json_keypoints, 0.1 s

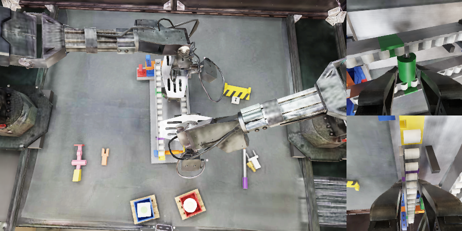R -4 -48 79, 41 6 -91, -8 100 3, 20. L 76 7 87, -15 12 -98, -99 -8 14, 26. Camera -209 -11 784, 29 0 -96, 3 -100 1
{"right": {"points": [-53.8, -54.9, 187.8, -2.4, -68.1, 78.3, -5.8, -27.8, 79.3]}, "left": {"points": [94.7, -7.5, 204.4, 53.8, 5.0, 89.9, 98.9, 8.5, 83.3]}}

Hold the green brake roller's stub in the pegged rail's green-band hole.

{"right": {"points": [-65.5, -55.4, 179.4, -14.2, -59.8, 70.5, -16.0, -39.9, 70.7]}, "left": {"points": [94.8, -7.7, 204.3, 66.7, 6.0, 88.0, 86.4, 7.5, 85.1]}}
